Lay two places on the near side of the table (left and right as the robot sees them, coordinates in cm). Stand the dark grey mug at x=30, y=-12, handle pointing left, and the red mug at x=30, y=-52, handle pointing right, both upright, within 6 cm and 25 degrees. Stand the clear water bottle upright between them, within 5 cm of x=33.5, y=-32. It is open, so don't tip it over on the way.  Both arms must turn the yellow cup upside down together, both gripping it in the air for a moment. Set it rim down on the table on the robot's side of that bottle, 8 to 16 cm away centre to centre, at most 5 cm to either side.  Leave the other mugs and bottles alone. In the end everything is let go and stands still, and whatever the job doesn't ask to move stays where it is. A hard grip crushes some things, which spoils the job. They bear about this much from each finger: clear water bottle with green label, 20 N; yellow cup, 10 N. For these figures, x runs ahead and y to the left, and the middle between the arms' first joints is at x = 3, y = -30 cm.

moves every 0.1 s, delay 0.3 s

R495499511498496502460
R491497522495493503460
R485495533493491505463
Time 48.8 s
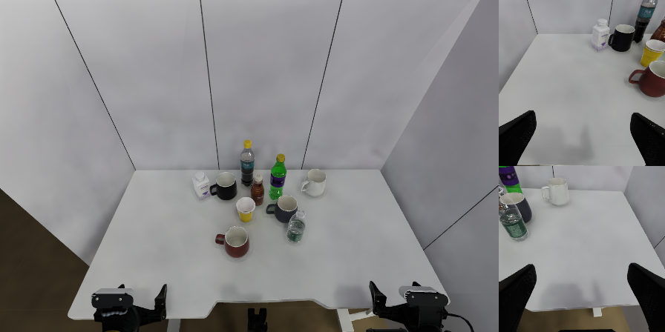C545 R594666302506548587600493497100 L435668300499552585600500501100

R482493539494490505482
R483491537496492504493
R480490537497493503500
R478490538497494502500
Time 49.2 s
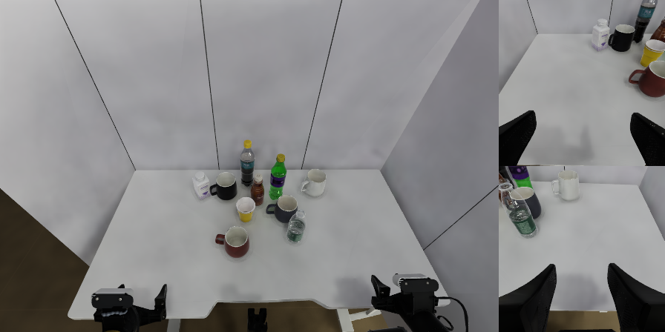C545 R590667308496555583600497506052 L435668300499552585600500501100

R476490538497494502500
R472490537497494502500
R469491536497496501500
R471491535498498500500
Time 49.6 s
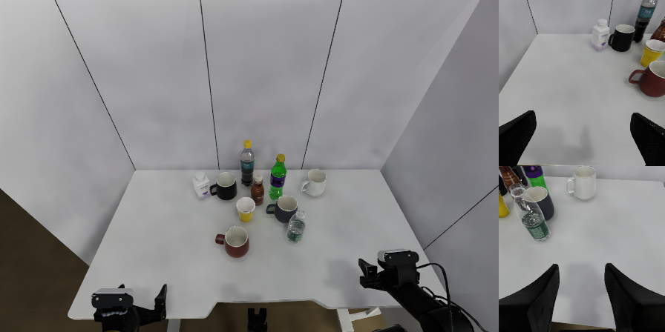C545 R583666319488561579599501515048 L435668300499552585600500501100

R471492535499499500500
R469493535500498500500
R468494533500498500500
R466494532501499499500
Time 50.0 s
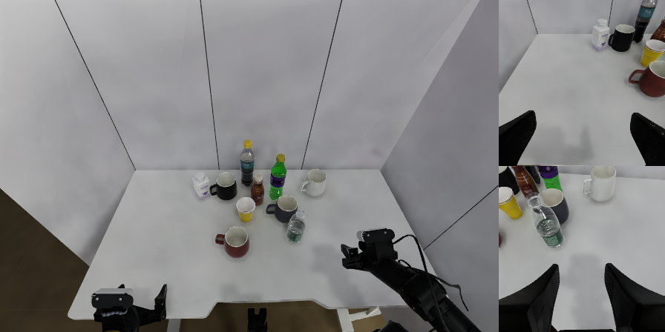C545 R572665330482566573598503520048 L435668300499552585600500501100

R466494532501499499500
R468495530
R477495522
R480496518502500499500
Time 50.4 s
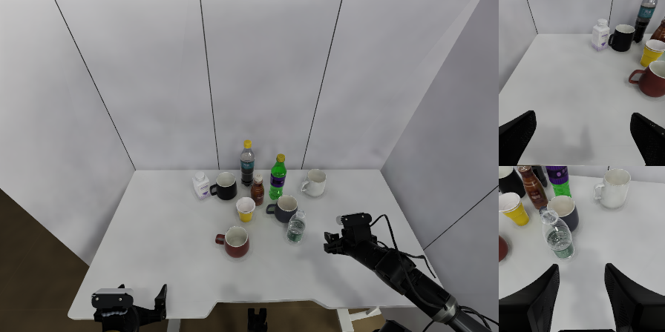C545 R563665338482567572598503522048 L435668300499552585600500501100

R481497517
R482496516
R485497514
R488497512501500499500
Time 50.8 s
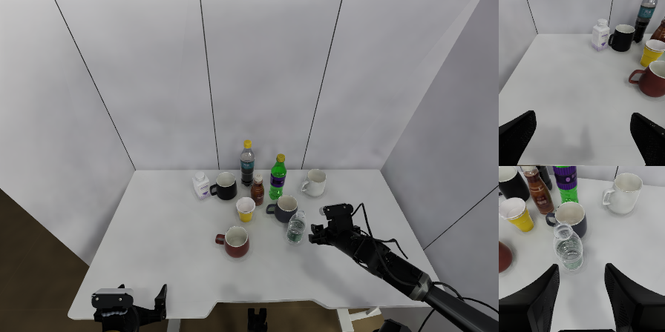C545 R555665344483568571598502522048 L435668300499552585600500501100

R489497511
R490497510
R491497510
R492497510502500498500
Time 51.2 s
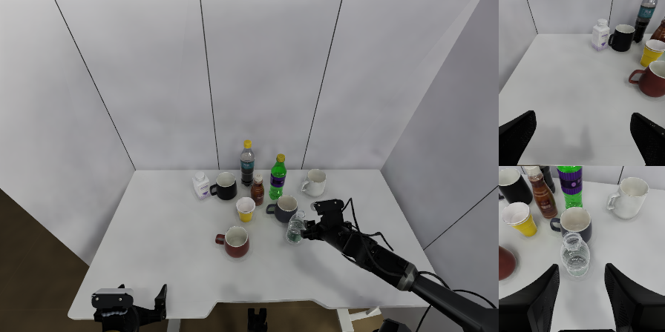C545 R550665348483568571598501522048 L435668300499552585600500501100

R492497509
R495498507
R498498505
R499498504
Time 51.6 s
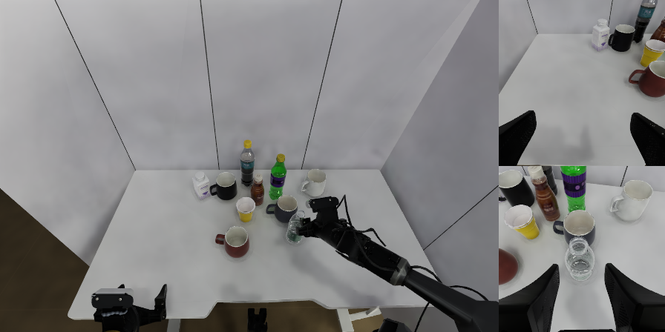C545 R547665350484568572598500522048 L435668300499552585600500501100

R499498504
R499498504
R499498504
R500498503
hold
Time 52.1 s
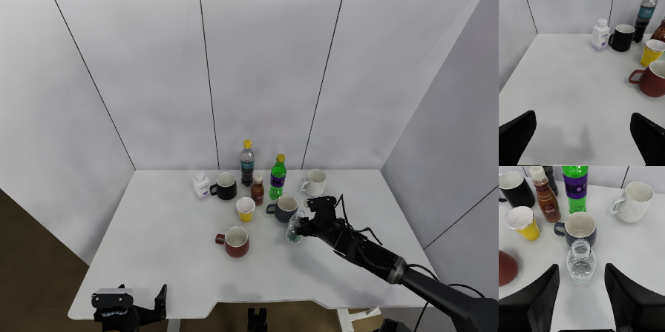C545 R547665350484568572598500522048 L435668300499552585600500501100

hold
hold
hold
R498508508500500500495
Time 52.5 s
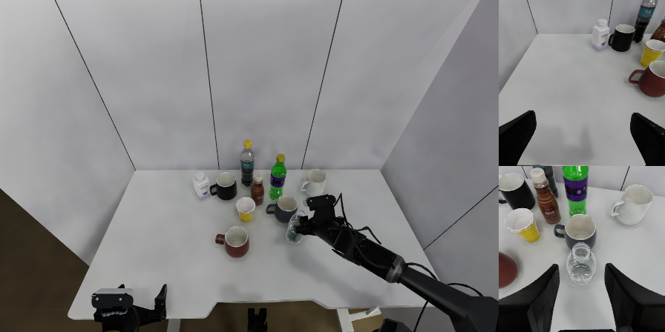C545 R546665351484567572598499522048 L435668300499552585600500501100

R496515516500500500495
R494519522500499501495
R494520524500499501495
R494518520500499501495
R495515516501499501495
R496510511501500502495
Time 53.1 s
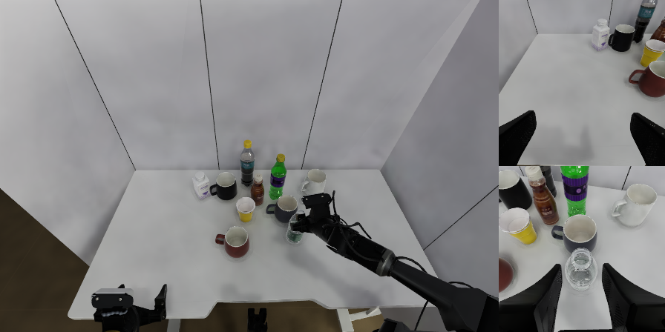C545 R545669356485568572598498522041 L435668300499552585600500501100

R498507508
R499505504
R500504502
R500503501500499500495
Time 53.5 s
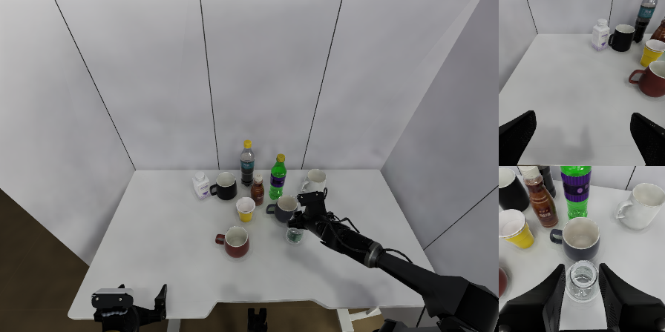C545 R544673361485567572598499522034 L435668300499552585600500501100

R500502501500499500495
R500502500500499501495
R500502500500499501495
R500502500500499500495
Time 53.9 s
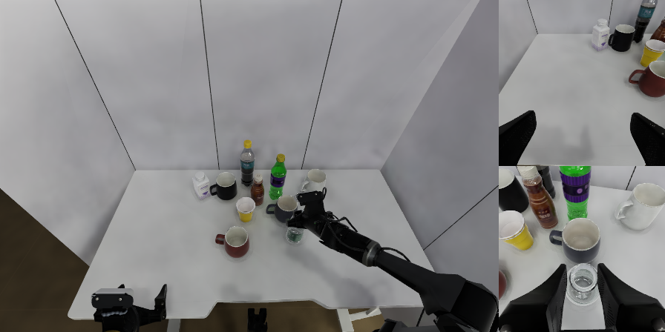C545 R544674361485567572598499522030 L435668300499552585600500501100

R500502499
R499502498
R500502499
R500497499
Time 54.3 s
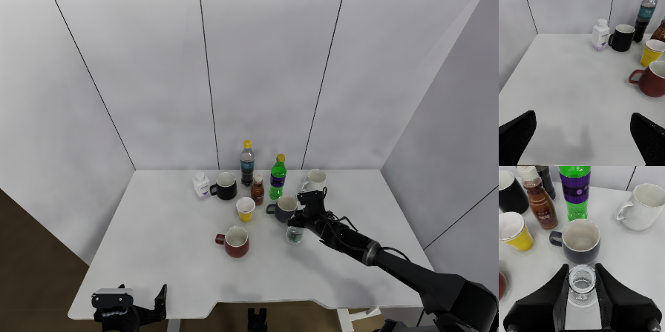C545 R544674362484567573598500522026 L435668300499552585600500501100

R500492499
R501479499
R502467499
R502468500
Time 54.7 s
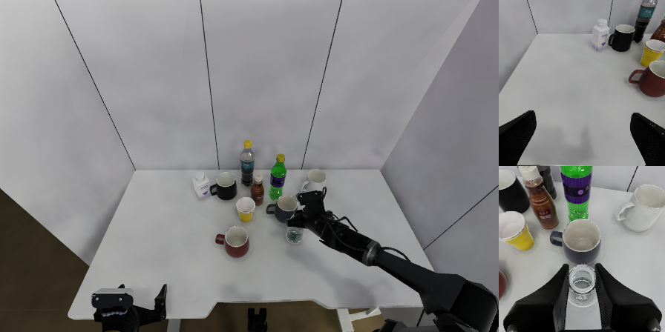C545 R543674362484567572597499523026 L435668300499552585600500501100

R500472501503501503500
R498477501503501503500
R498480502503501503500
R498480502504501503500
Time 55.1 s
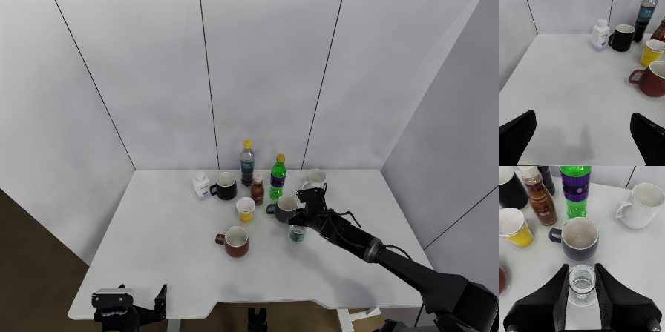C545 R544671361486570570597497523026 L435668300499552585600500501100

R498481502504500503500
R498484502503500503500
R499489501502500502500
R499494501
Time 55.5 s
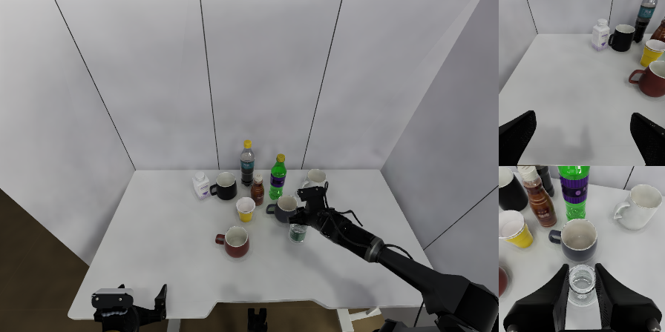C545 R544670361486570570597497522026 L435668300499552585600500501100

R500499500
hold
hold
hold
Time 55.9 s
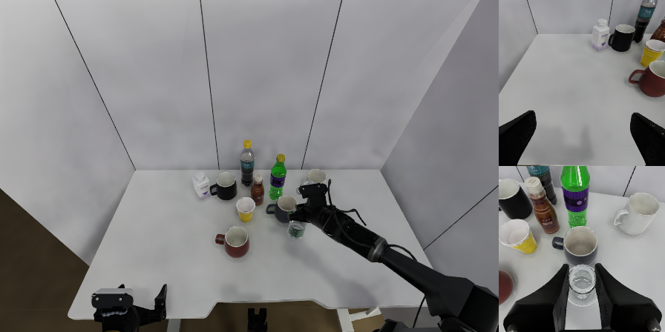C545 R544666362485568572598499522026 L435668300499552585600500501100

R487499496500496500500
R475498492500493500500
R463497488500489500500
R458498487500488500500
R463501489500490500500
R463504489499490499500
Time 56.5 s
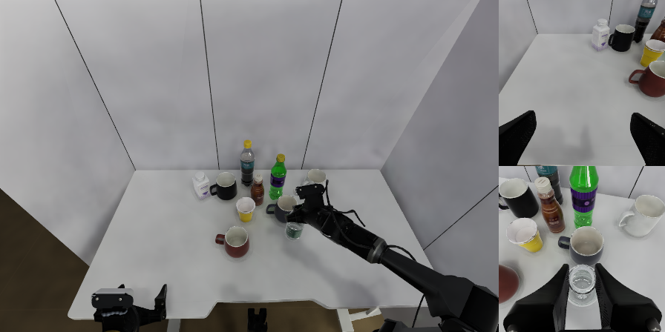C545 R538664359480567571596499528026 L435668300499552585600500501100

R463506489499490499500
R466506490499491499500
R474508492499493500500
R480509495500494500500
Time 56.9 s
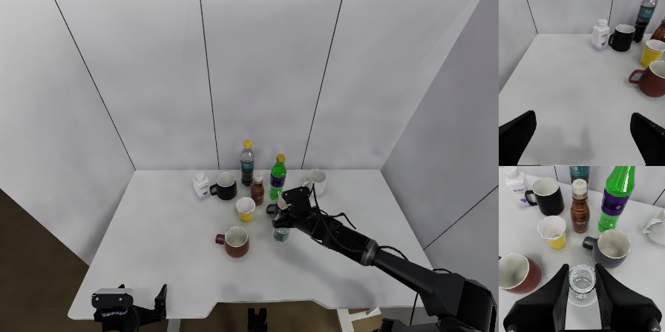C545 R526664355471567568592499539026 L435668300499552585600500501100

R486510497500496500500
R489511499
R492515500
R495519500
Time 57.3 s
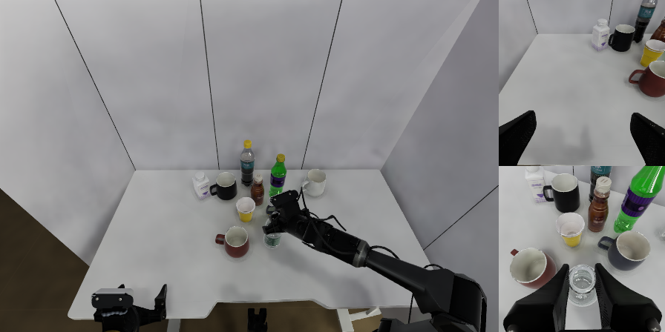C545 R520665352467568566589500545026 L435668300499552585600500501100

R497520500
R497519500
R497517501
R497516501
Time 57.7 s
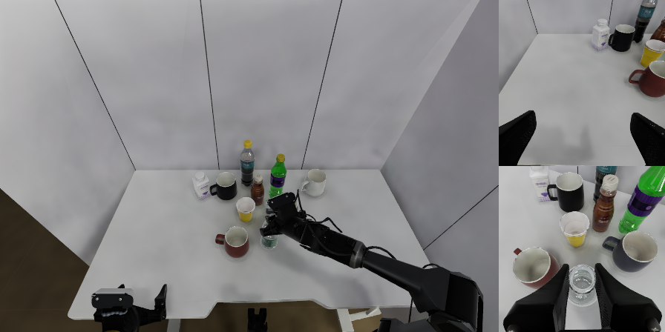C545 R519667352466567566589500546026 L435668300499552585600500501100

R497516500
R498515500
R498513500
R498510500
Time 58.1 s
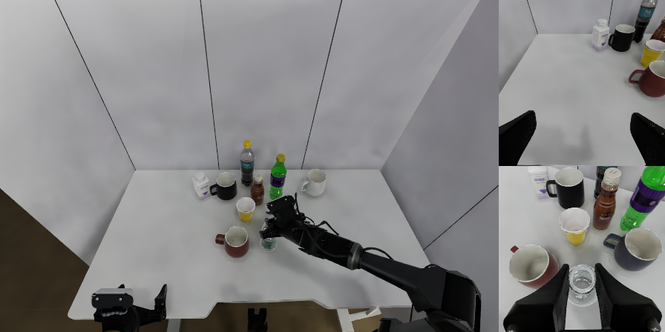C545 R518670352466567566589500546026 L435668300499552585600500501100

R498509500
R498508500
R498508500
R498508500
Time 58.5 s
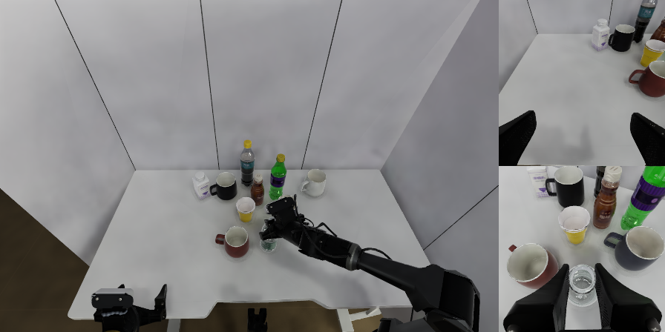C545 R518672352466567566589500546026 L435668300499552585600500501100

R499507500
R500505500
R500502500
hold
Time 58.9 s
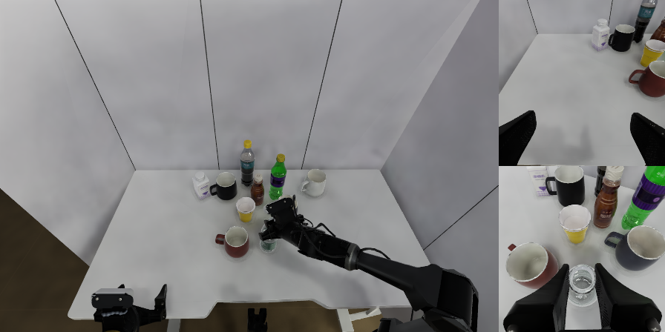C545 R518673352466567566589500546026 L435668300499552585600500501100

hold
hold
R500500500500500500523
R500500500500500500523
R505491490500500500512
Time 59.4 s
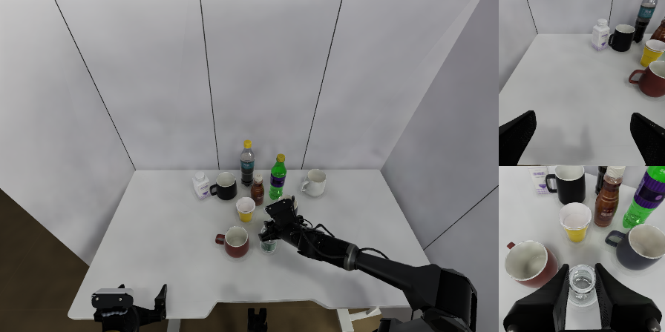C545 R518674352466568566589499547026 L435668300499552585600500501100

R511483481
R517475472
R522476468497501497500
R520486476496501496500
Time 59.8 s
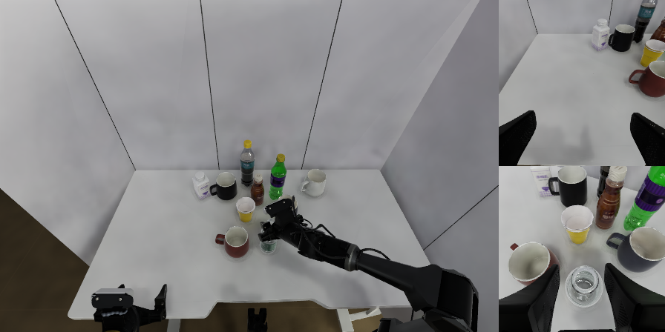C545 R517672351464566566588500548048 L435668300499552585600500501100

R517494485496501495500
R514498494496500496540
R514499498495500495540
R517500505494499494538
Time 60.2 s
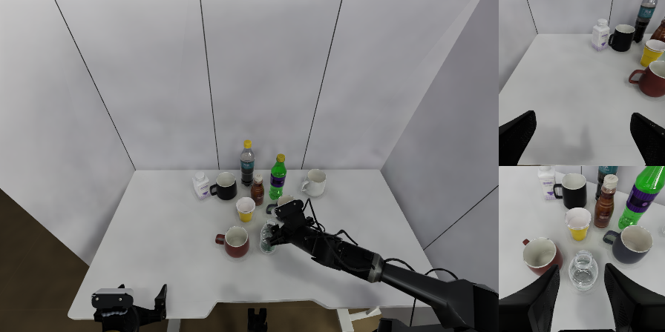C545 R523663343465566566588499548048 L435668300499552585600500501100

R521501511493498492518
R525504518491496491507
R525509522490495490500
R524515526488493490500
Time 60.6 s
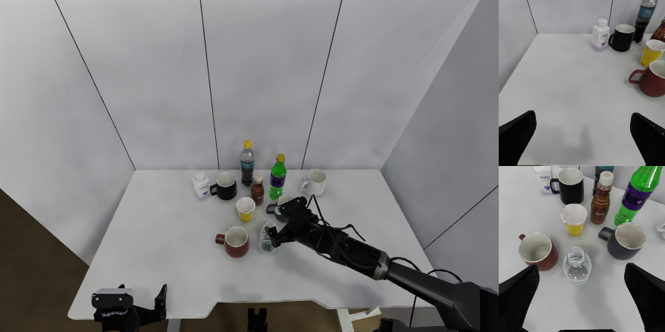C545 R526661345466569564587498549096 L435668300499552585600500501100

R523520528488492490500
R519525530488491491500
R515529530488490492500
R511528526488491494500
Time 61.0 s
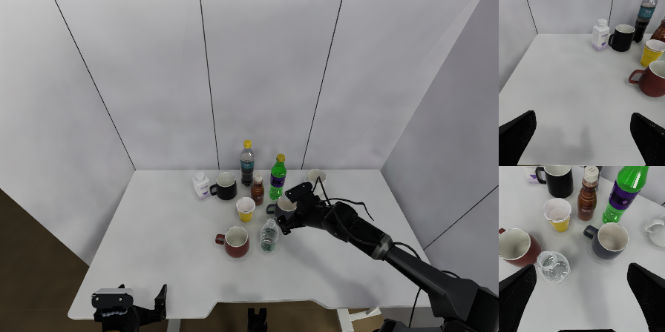C545 R535662355470578556584493554099 L435668300499552585600500501100

R508530524488490495500
R506532525489490496500
R505532524489490497500
R503525516491492498500
